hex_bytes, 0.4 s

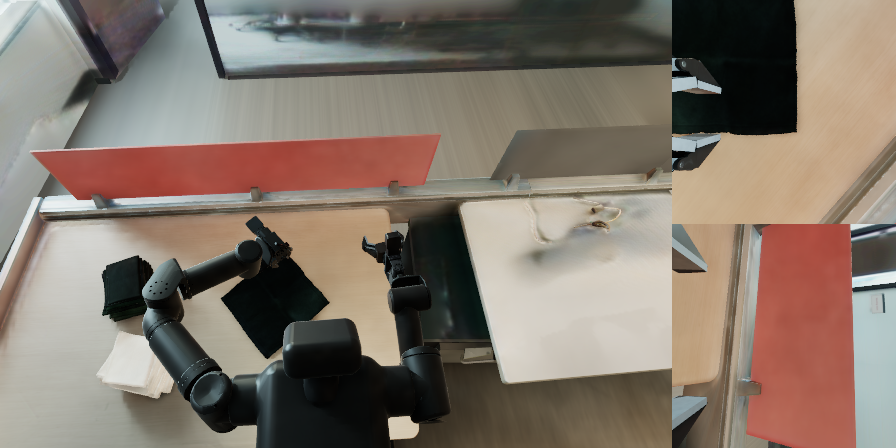R 151 1173 682, -20 28 94, 98 2 21, 107. L -205 1219 598, 1 98 19, 75 -13 65, 42. Camera 1402, 0 85 52, 100 0 0

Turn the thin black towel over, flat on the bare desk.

done
